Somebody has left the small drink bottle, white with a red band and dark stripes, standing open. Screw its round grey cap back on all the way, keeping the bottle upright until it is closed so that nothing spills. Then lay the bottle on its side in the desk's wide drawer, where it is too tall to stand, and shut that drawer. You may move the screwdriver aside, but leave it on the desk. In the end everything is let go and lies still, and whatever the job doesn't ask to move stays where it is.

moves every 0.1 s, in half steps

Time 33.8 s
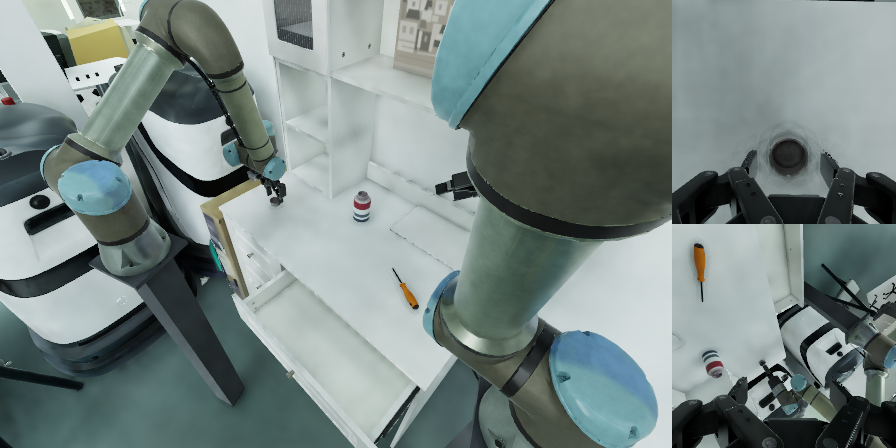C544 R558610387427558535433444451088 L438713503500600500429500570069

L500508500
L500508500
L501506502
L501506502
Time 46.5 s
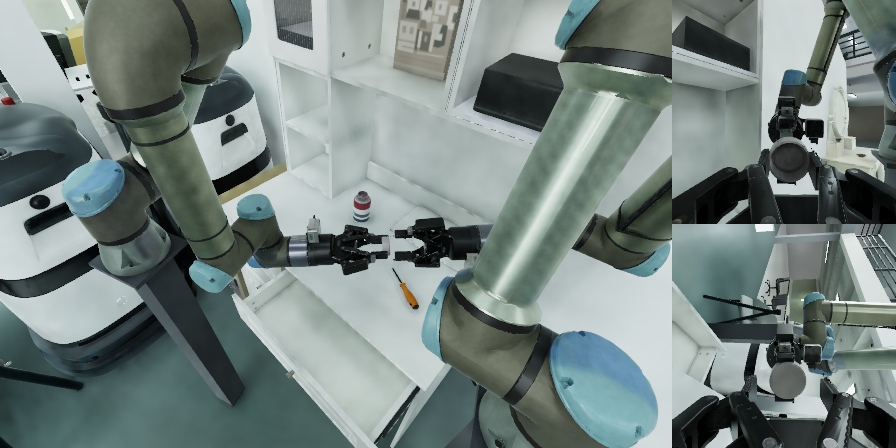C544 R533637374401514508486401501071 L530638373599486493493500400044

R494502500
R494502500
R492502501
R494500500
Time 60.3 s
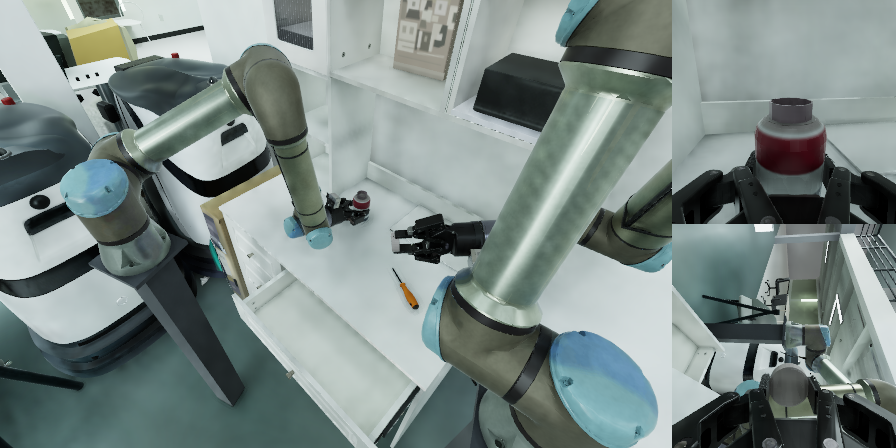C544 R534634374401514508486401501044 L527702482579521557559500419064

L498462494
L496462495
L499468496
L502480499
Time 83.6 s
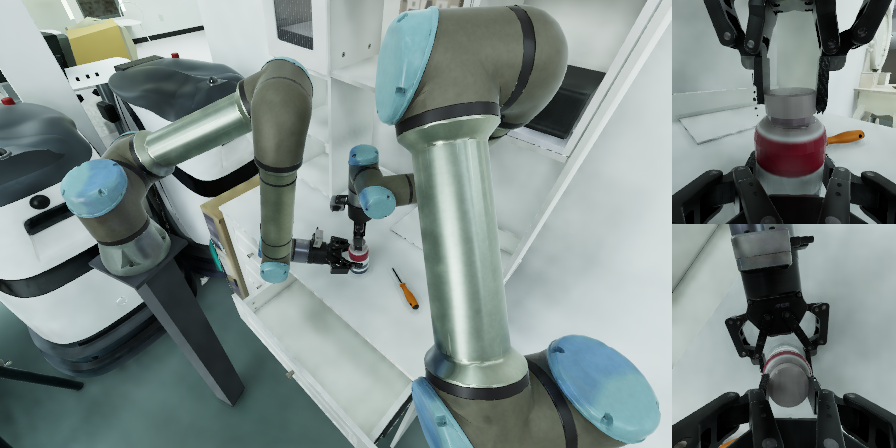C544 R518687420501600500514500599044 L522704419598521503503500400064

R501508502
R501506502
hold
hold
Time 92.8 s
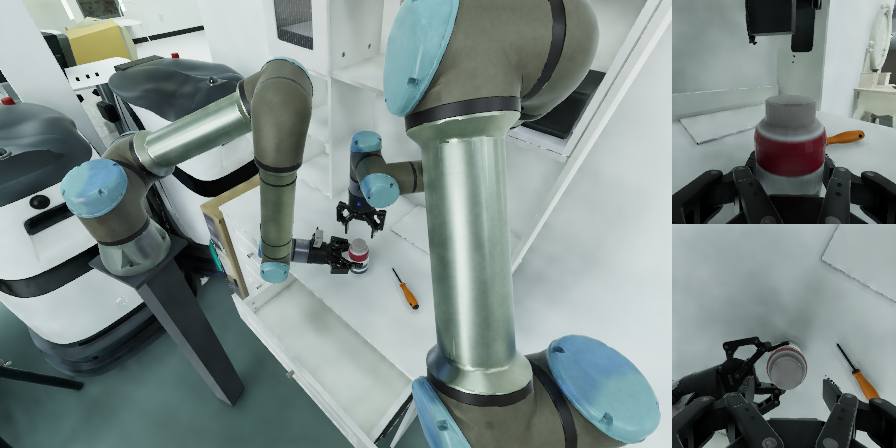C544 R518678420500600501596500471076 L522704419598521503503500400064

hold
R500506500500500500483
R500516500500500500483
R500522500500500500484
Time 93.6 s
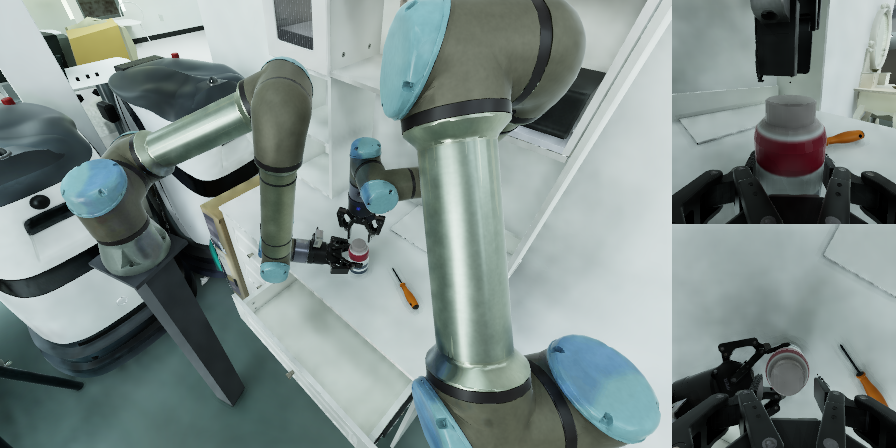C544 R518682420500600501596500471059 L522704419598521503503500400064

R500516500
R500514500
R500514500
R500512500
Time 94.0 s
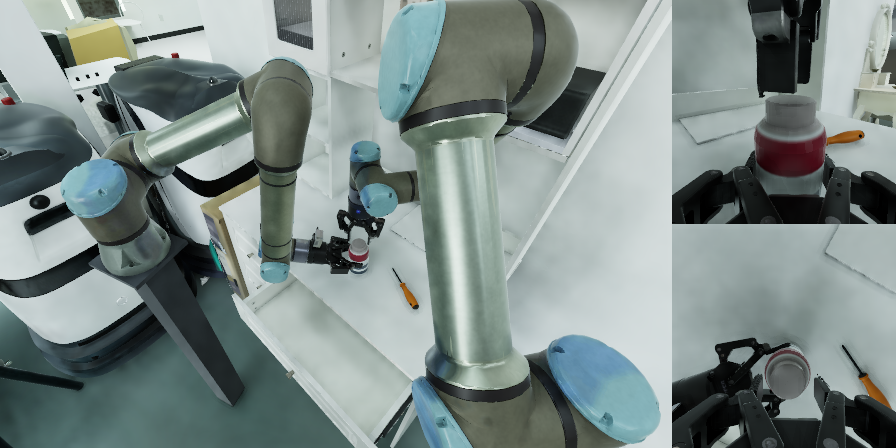C544 R518684420500600501596500471059 L522704419598521503503500400064

R500512500
R500510500
R500510500
R500508500
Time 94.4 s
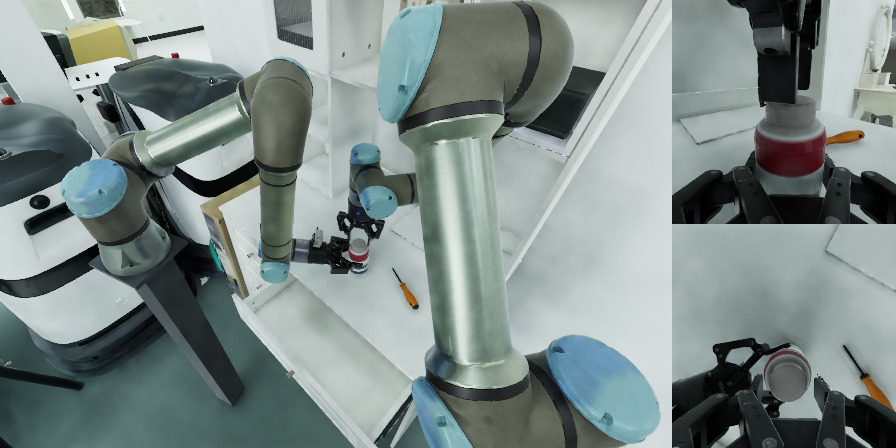C544 R518686420500600501596500471059 L522704419598521503503500400064

R500508500
R500508500
R500508500
R500508500
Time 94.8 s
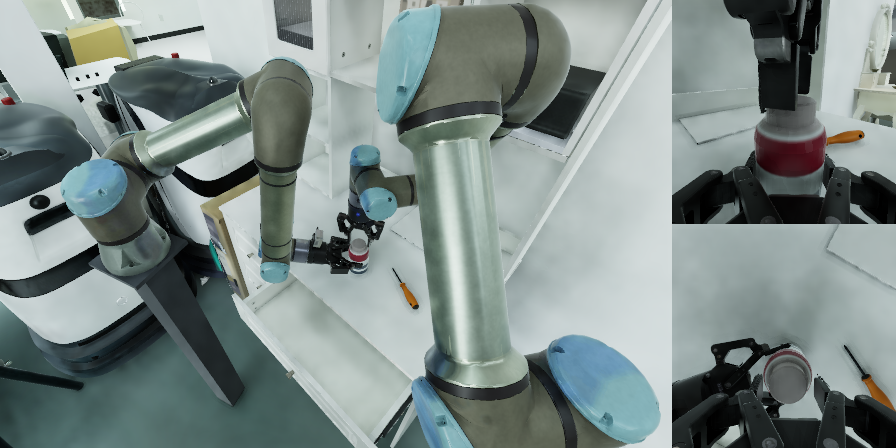C544 R518687420500600501596500471059 L522704419598521503503500400064

R500506500
R501506502
R501508502
R500508500
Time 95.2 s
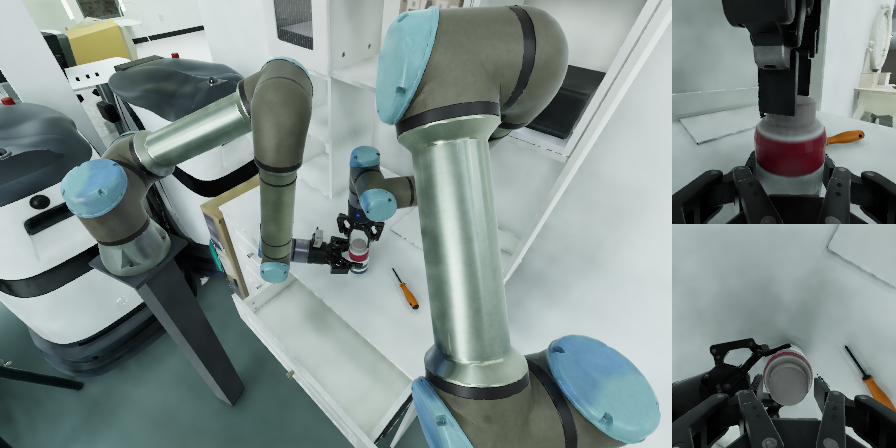C544 R518688420500600501596500471059 L522704419598521503503500400064

R500508500
R500506500
R500506500
hold
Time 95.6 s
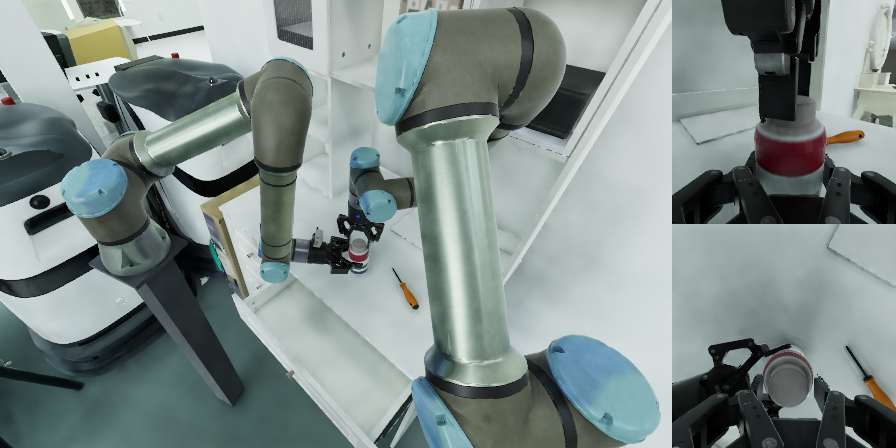C544 R518689420500600501596500471059 L522704419598521503503500400064

hold
hold
R500502500500500500460
R500502500500500500460
R500500500500500500460
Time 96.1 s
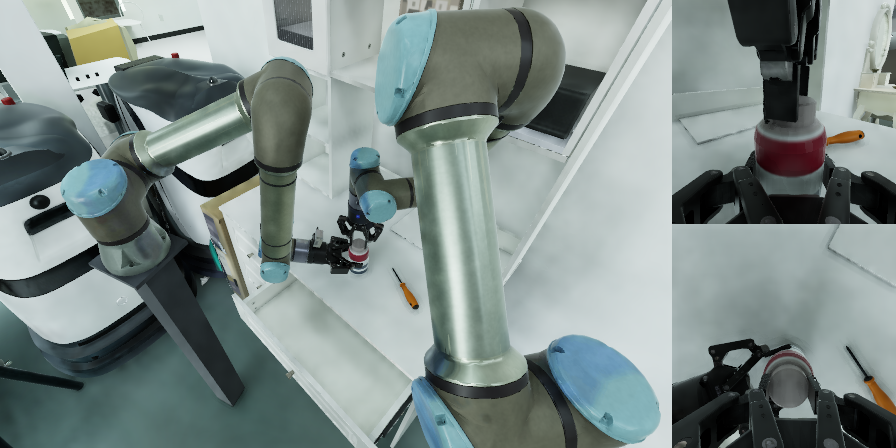C544 R518689420500600501596500471044 L522704419598521503503500400064

R500500500498500501460
R500500500498500501460
R500500500500500500460
hold
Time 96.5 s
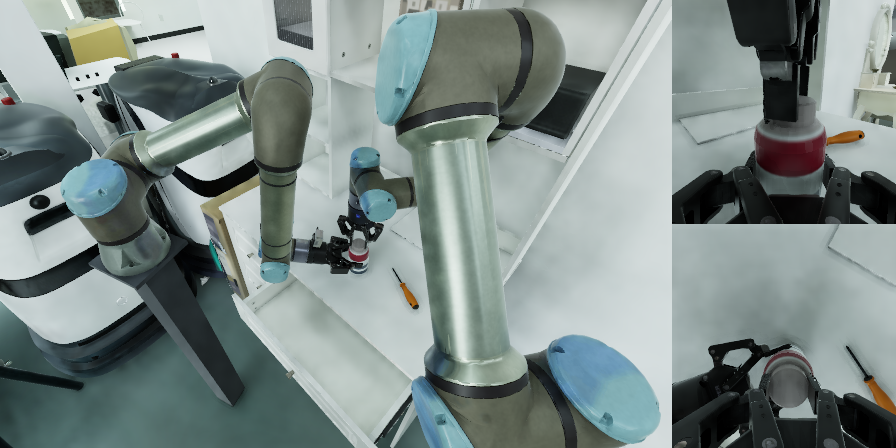C544 R518689420500600500596500471044 L522704419598521503503500400064

hold
hold
hold
R502502499500494500490
R502502499500486500490
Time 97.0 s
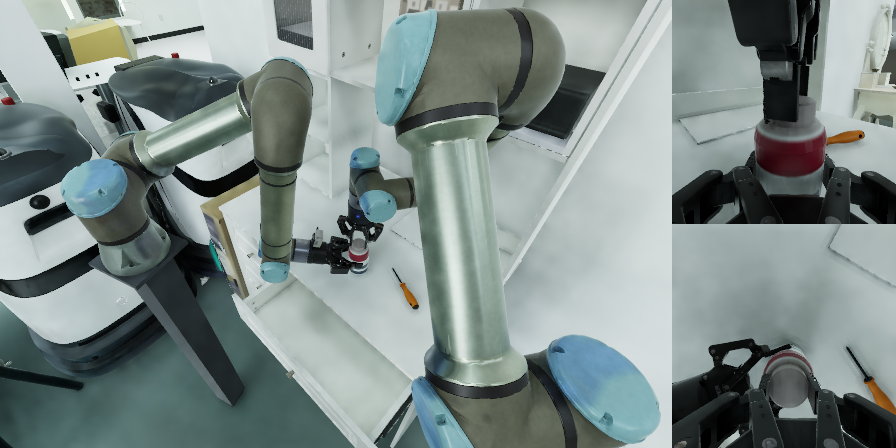C544 R518689420500600501596500473044 L522704419598521503503500400064

R500504500500480500490
R501504497498480501490
R501504497498488501490
R501504497
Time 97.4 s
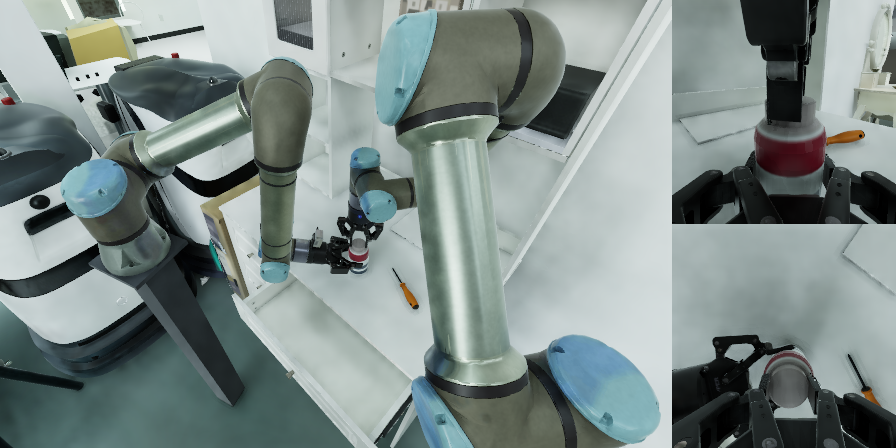C544 R518689420500600501599500483044 L522704419598521503503500400064

R501504497
R501504497
R501504497
R501504497
R501504497
R501504497
R501504497
R501504497
R501504497
R501504497
R501504497
R501498497
R501492497
R501494497
R500494500
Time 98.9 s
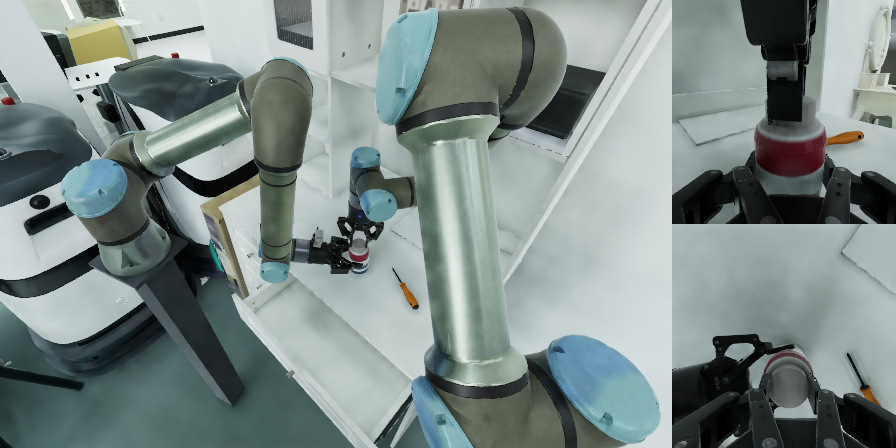C544 R518688420500600500599500483044 L523704419598520502502500400064

R501496502
R501496502
R501496502
R501496502
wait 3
L499502503
L499504503
L499504503
L498504501
L496504501
L496504501
R498502501 L496504501
R498504501 L496504501
R498506501 L496504501
R497508499 L498504501
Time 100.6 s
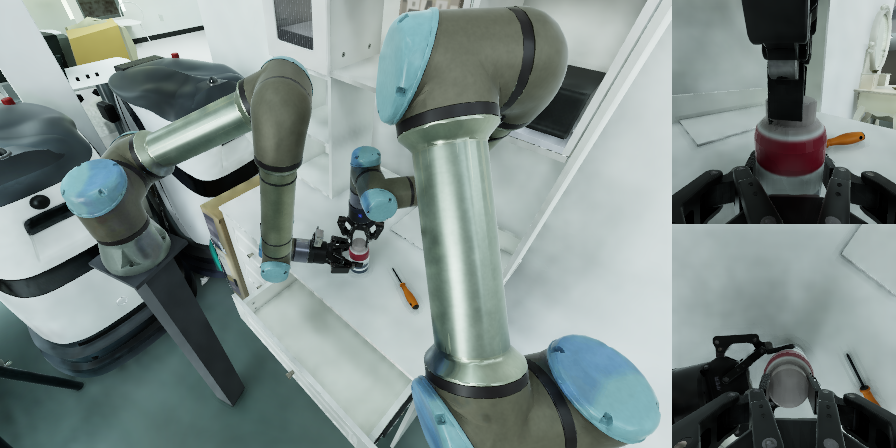C544 R519688420500600500598500483044 L523704419598520503503500400064

R499506498500522500490 L497504499
R499506498500546500490
R501504497500562500490
R501504497500560500490
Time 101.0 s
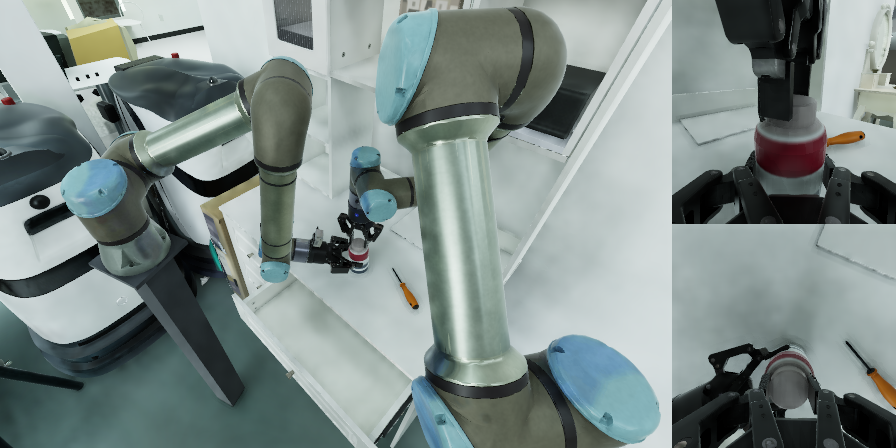C544 R518688421500600501590501457044 L522704419598521503503500400064

R502506495498560501490
R502506495498560501490
R502506493498560501490
R502506495497560499490
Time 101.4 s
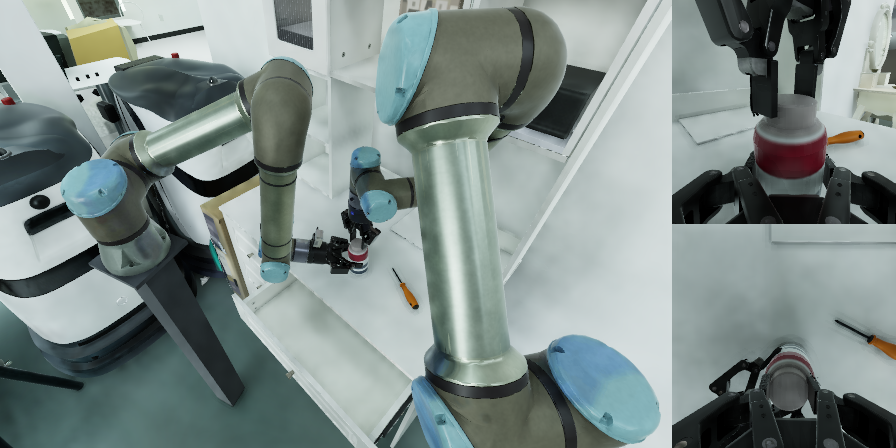C544 R518688421499600502567502426043 L522704419598521503503500400064

R502506495497560499490
R502506495497562499490
R502506495498560501490
R503506492498560501490
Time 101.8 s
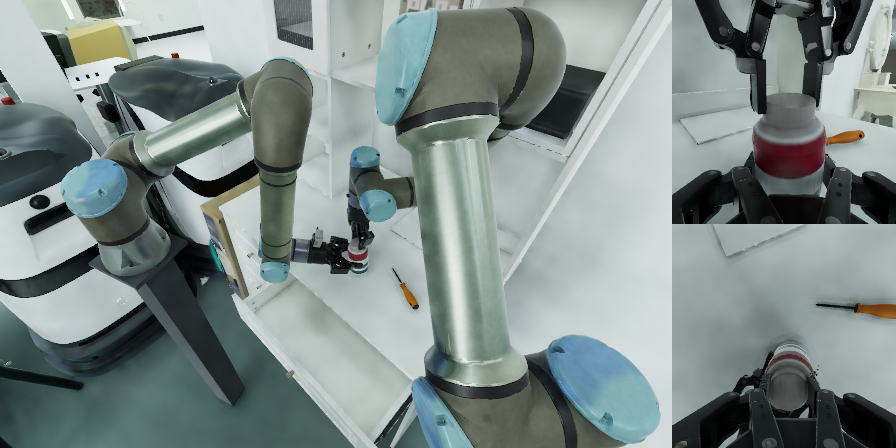C544 R518688421500600501534501406043 L522704419598521503503500400065

R503506492498560501490
R503506492497562499490
R504506494497562499490
R504506494497560499490
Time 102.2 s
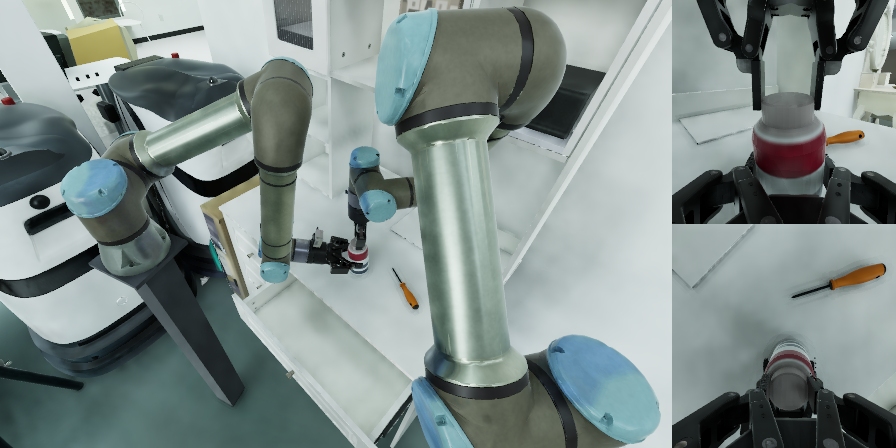C544 R518688421500600501496501400043 L522704419598521503503500400064

R502508495498560501490
R502508495498560501490
R502508495498538501490
R503506492497516499490
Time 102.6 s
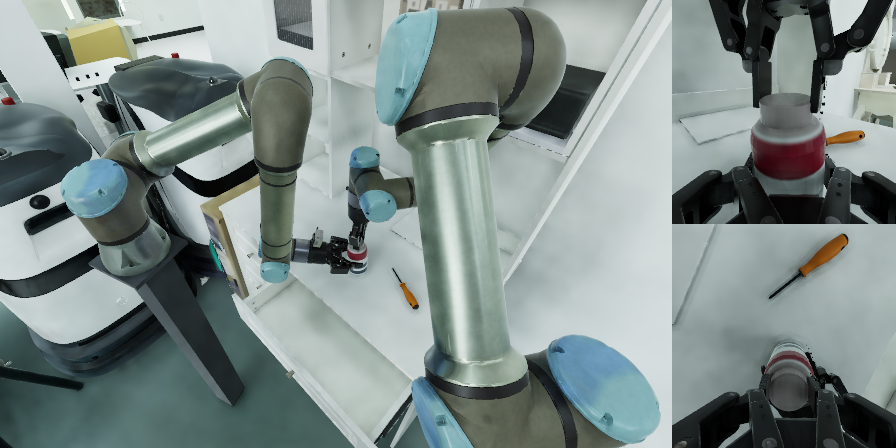C544 R518688421499600501466501406044 L522704419598521503503500400064

R504506494
R504506494
R504506494
R504506494
R504506494
R502506495
R502506495
R502506495
R502506495
R502506495
R502504495
R502504495
R502504495
R500504496
R500504496
R500504496
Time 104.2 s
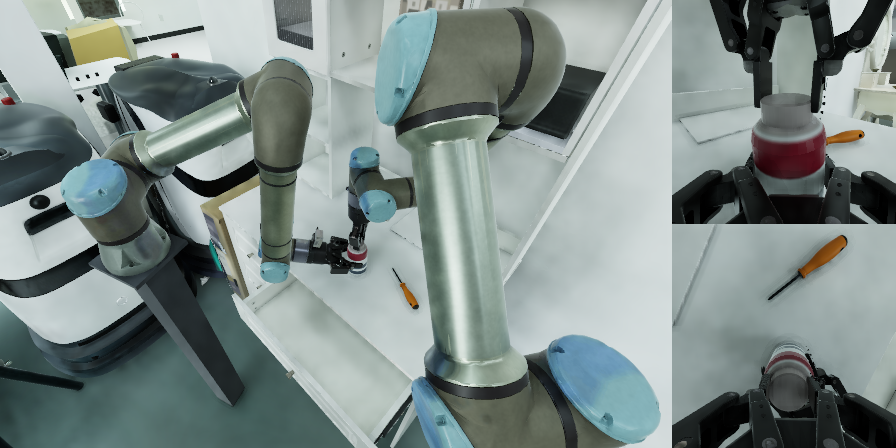C544 R518688421500600501466501406044 L522704419598521503503500400064

R503504497500500500522
R501504497500500500522
R500504496500500500522
R501504497500500500515
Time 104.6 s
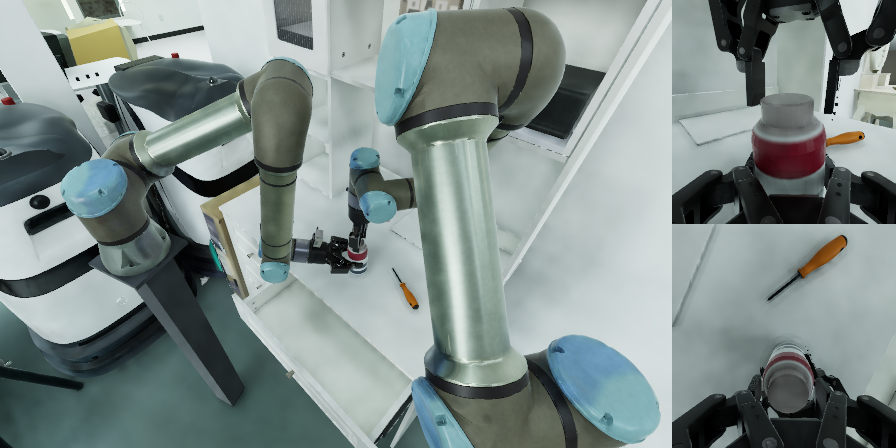C544 R518689420500600501466501406064 L522704419598520503503500400064

hold
hold
hold
hold
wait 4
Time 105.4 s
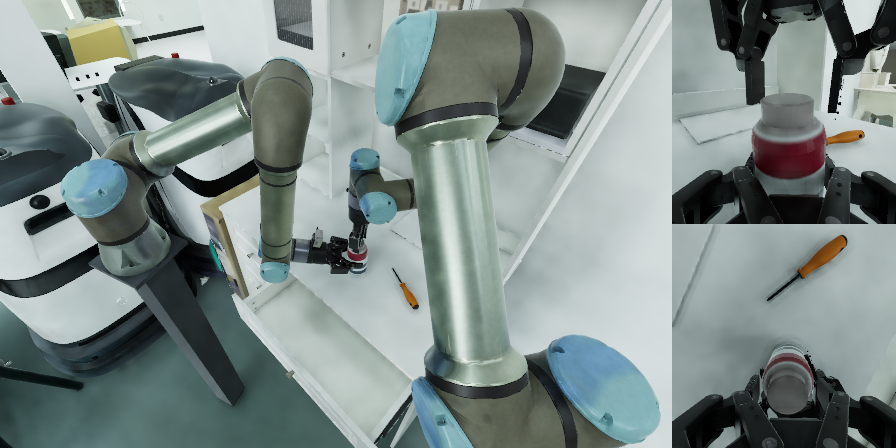C544 R518689420500600501466501406065 L522704419598521503503500400064

R500488500500500500510
R500476500500500500510
R500464500500500500509
R498464501
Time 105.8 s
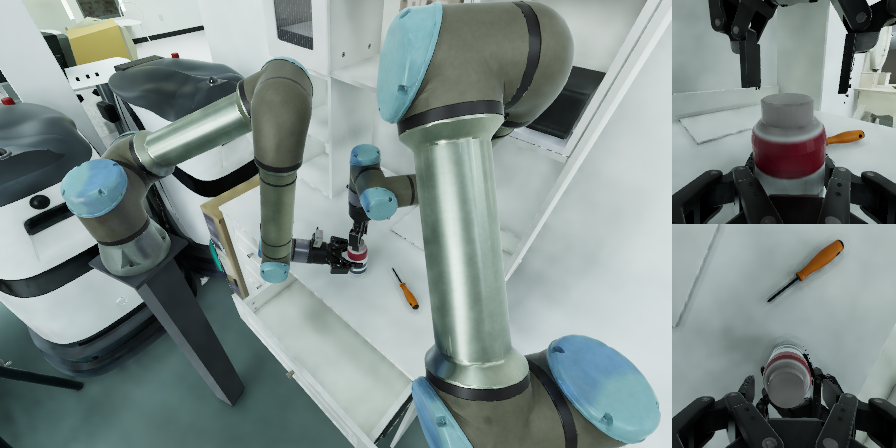C544 R519685420500600501466501406075 L522704419598521503503500400064

R498464501
R498464501
R498464501
R498464501
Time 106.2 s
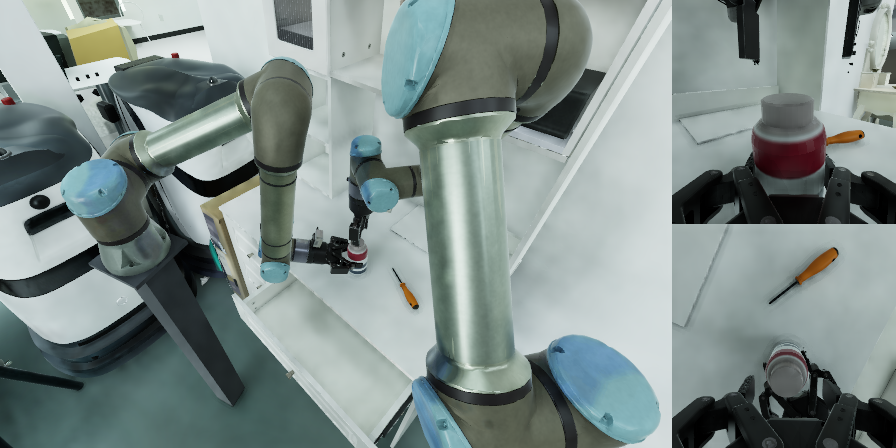C544 R519679420500600501466501406075 L522704419598521503503500400064

R498476501
R498488501
hold
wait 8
R520486497500504500500
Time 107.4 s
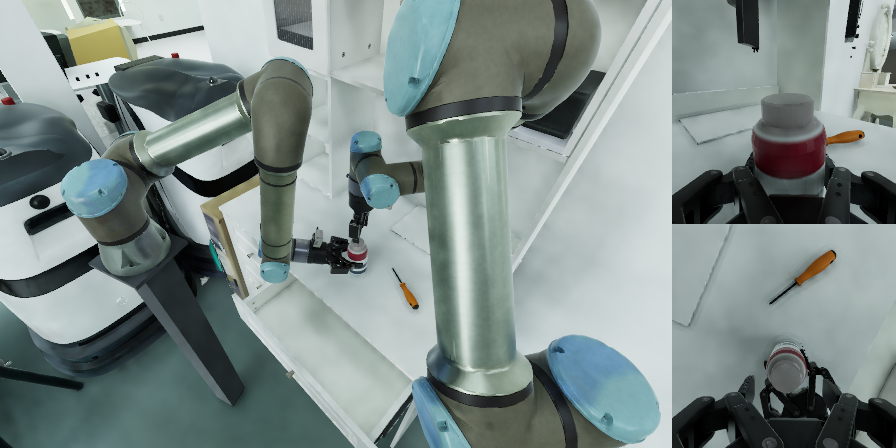C544 R519677420500600501465501406075 L522704419598521503503500400064

R569452480498516501500
R629414451498530501500
R664392420498542501500
R663396399500544500500
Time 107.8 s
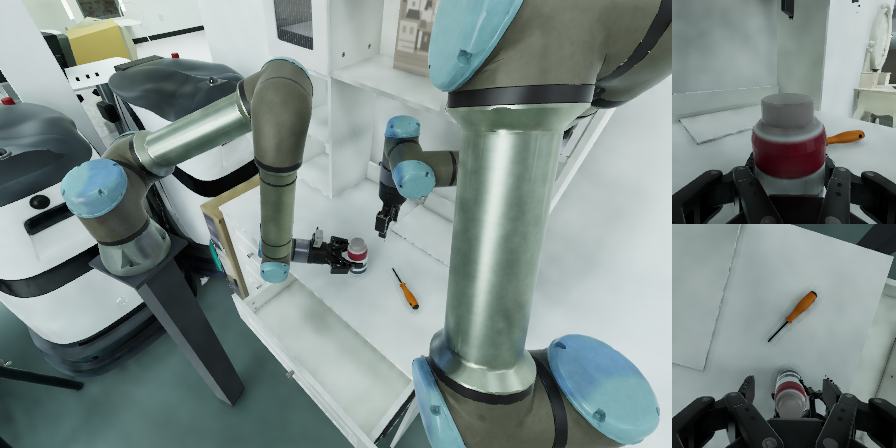C544 R541662410500600500448500415075 L522704419598521503503500400064

R635420399500540500500
R585452425500528500500
R538482464498514501500
R509496490
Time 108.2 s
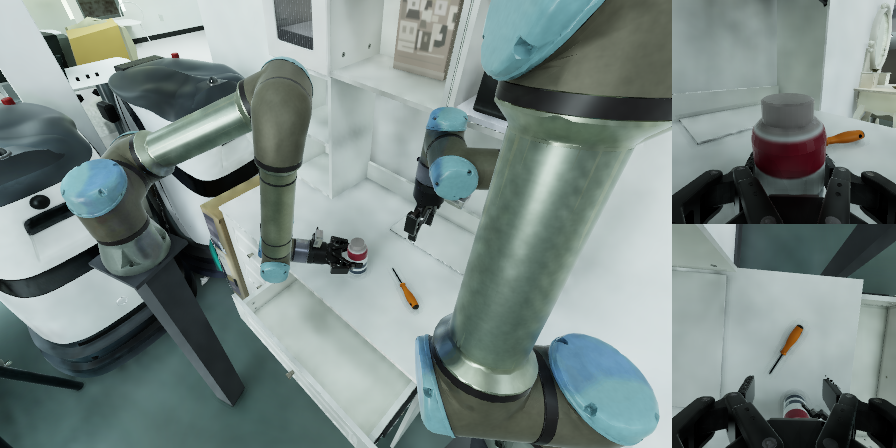C544 R556653398500600500435500424075 L522704419598521503503500400064

hold
hold
hold
L500488500
L499476498
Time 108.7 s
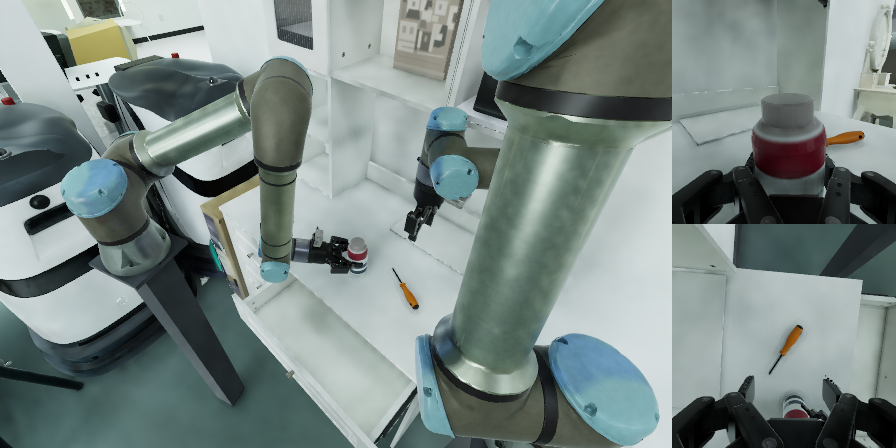C544 R556653398499600500435500424075 L522703419598521503503500400064

L497468497
L497468497
L497468497
L497470499
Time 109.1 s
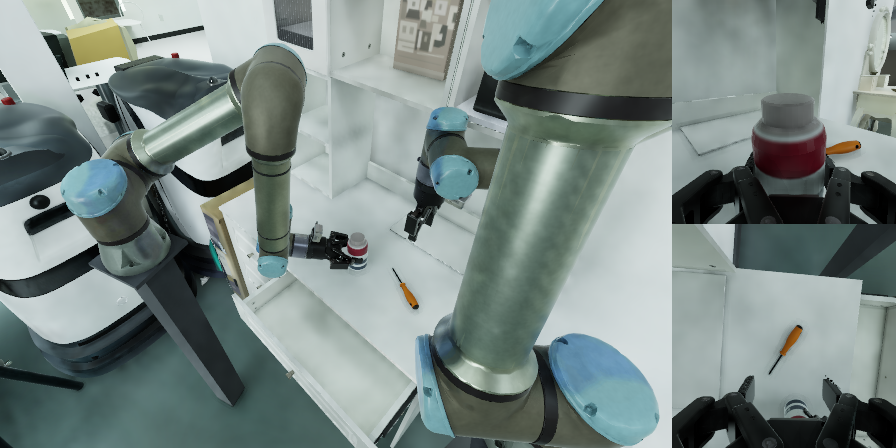C544 R556653398499600500435499424075 L522697418598521503503500400064

L497484499
L498494501
hold
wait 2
L497502499500500506490
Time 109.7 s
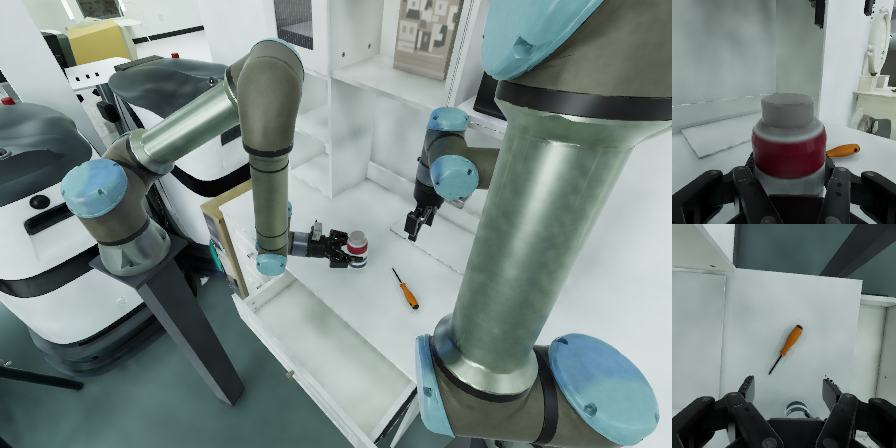C544 R556653398499600500435499424075 L522696418598521503503500400064

L496504495500500511490
L494502489498502518490
L491502486498502522490
L485498484497502527490
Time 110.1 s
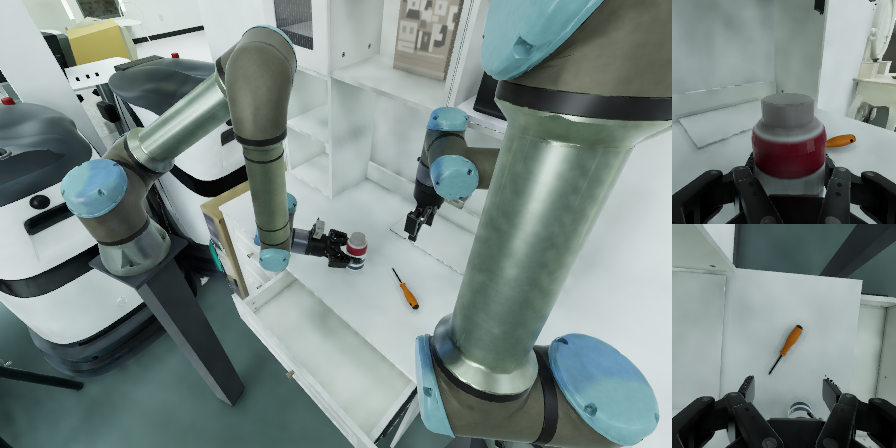C544 R556653398499600500435499424075 L520696417594533502502499400064

L478496483498504529490
L470490484499504530490
L461486483498504535490
L455480483498502535490
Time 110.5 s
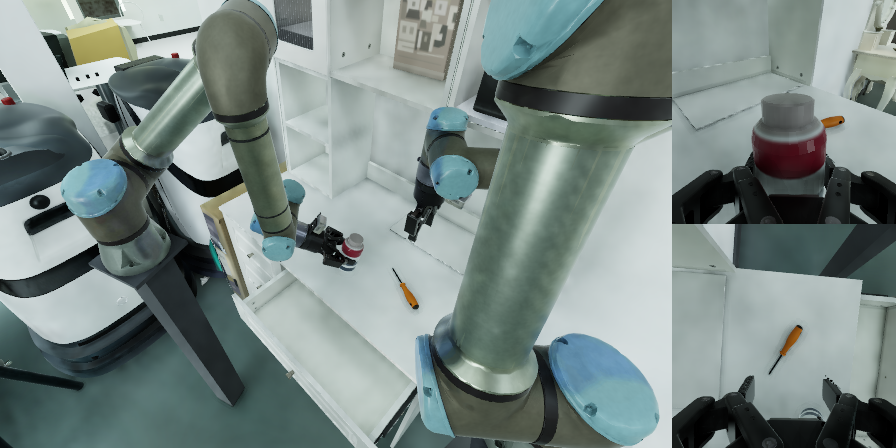C544 R556653398499600500435499424075 L514695414586552499500498400064

L449476483498502535490
L444472483498504535490
L439470485498504535490
L439466485498504533490
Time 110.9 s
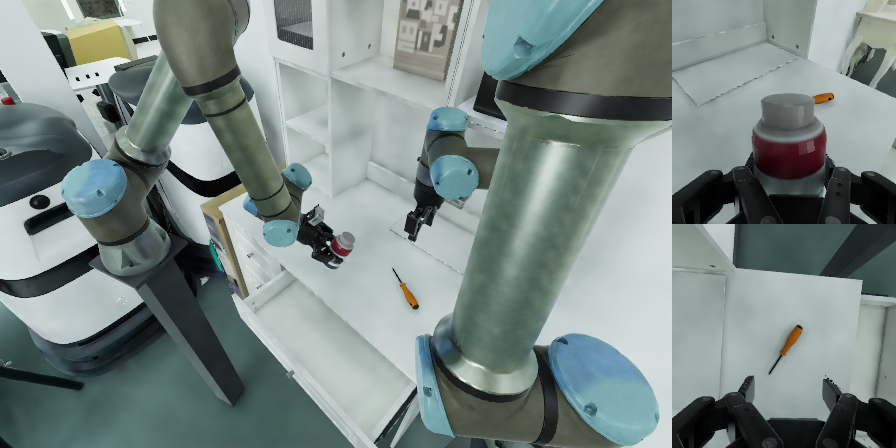C544 R556653398499600500435499424075 L504690411572570497499497400064

L441466486500502528490
L446466488498502524490
L454472492499500520490
L464478495499500515490
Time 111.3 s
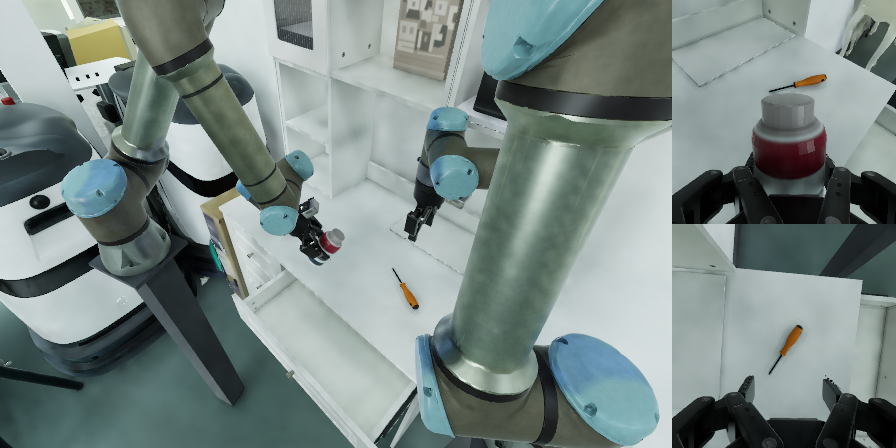C544 R556653398499600500435499424075 L495684409561579496498496400064

L477486496500500511490
L489494498
hold
hold
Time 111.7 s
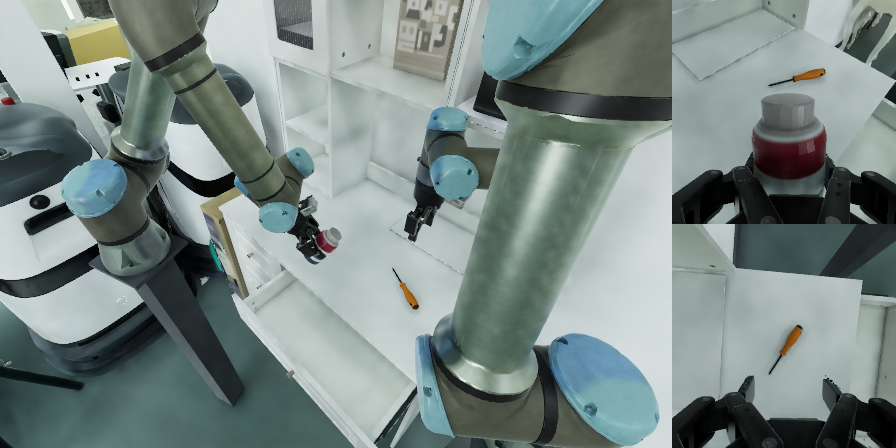C544 R556653398499600500435499424075 L492683408557582496498496400064

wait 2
L500506494499502503490
L493526477499504513490
L485554454496506529490
L470578432497506544490
L457588422497506555490
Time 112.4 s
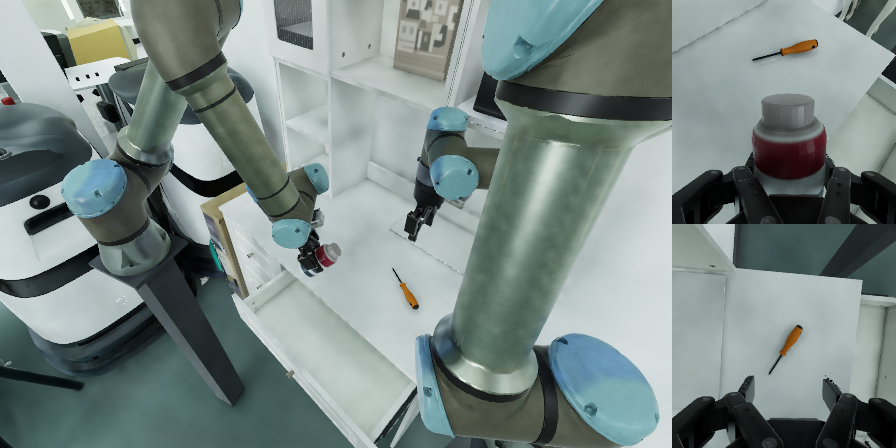C544 R556653398499600500435499424075 L490690401544589493496494400064

L444590414501508559490
L436586417505508562490
L430576422509508563490
L429562433512506560490
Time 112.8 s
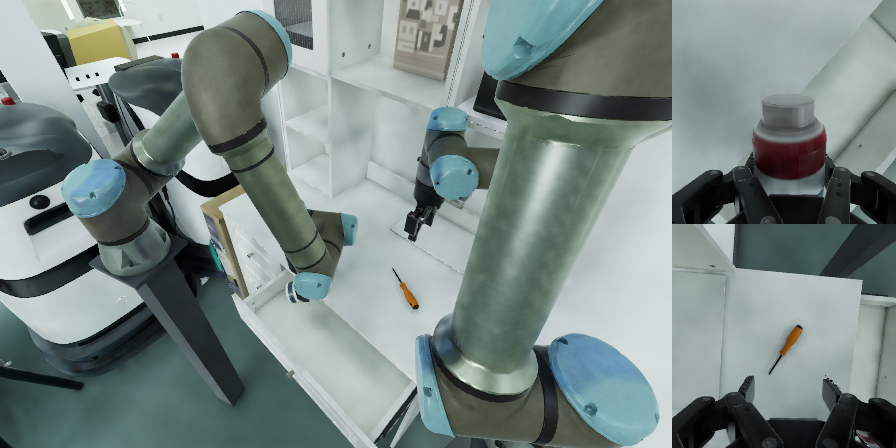C544 R556653398499600500435499424075 L477707384502600495494495400064

L434546446513504551490
L446532460512502538490
L465520477509502524490
L484508491504502511490
